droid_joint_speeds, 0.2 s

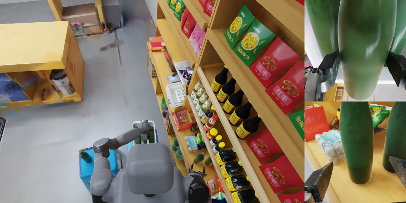R joints -109 71 26 91 25 33 23, 250 -407 107, 88 -36 -31, -37 -93 0, 86. L joints 10 -76 52 -65 64 -27 59, 557 32 76, 30 0 -95, -5 100 -1, 60. Camera -122 7 1573, 56 -3 -82, -3 -100 2

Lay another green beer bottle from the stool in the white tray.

[0.23, -0.02, 0.00, -0.15, 0.06, -0.05, -0.04, 0.00, 0.09, -0.09, 0.08, 0.24, 0.17, 0.10, -0.22, 0.53]
